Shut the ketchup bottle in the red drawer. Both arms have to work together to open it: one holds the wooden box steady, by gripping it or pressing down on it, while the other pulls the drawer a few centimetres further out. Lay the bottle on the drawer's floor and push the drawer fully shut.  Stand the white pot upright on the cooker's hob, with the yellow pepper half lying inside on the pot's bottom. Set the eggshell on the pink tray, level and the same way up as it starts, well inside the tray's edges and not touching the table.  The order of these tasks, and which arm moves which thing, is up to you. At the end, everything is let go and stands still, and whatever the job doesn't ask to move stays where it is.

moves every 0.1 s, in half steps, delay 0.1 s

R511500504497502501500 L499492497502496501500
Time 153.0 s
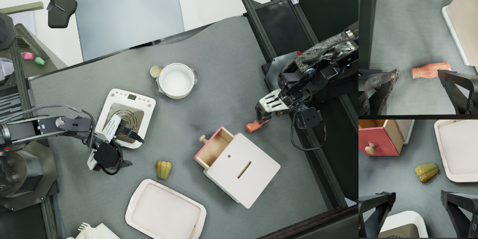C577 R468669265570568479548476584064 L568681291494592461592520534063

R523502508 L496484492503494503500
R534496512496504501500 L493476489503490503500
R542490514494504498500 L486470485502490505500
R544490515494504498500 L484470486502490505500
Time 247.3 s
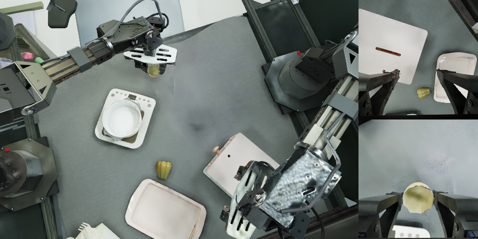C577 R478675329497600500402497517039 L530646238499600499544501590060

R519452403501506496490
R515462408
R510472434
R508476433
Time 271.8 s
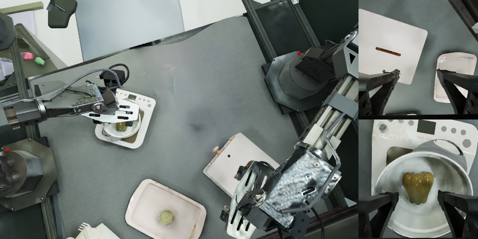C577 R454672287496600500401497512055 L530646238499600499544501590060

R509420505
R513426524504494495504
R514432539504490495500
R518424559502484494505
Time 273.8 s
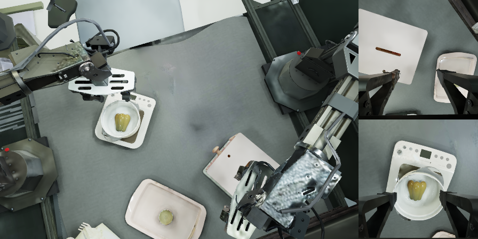C577 R456651299497600500400497502060 L530646238499600499544501590060

R507494498
R507494498
R505496498
R505496498
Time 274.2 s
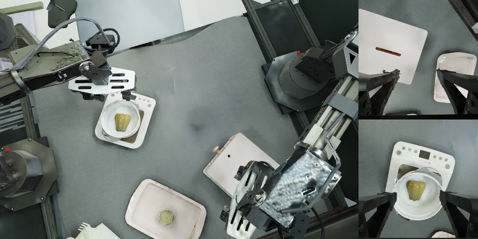C577 R456651299497600500400497502060 L530646238499600499544501590060

R505496498
R505496498
R505496498
R505496498
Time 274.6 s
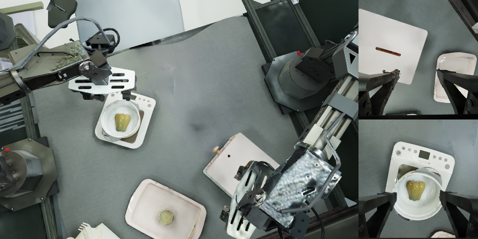C577 R456651299497600500400497502060 L530646238499600499544501590060

done
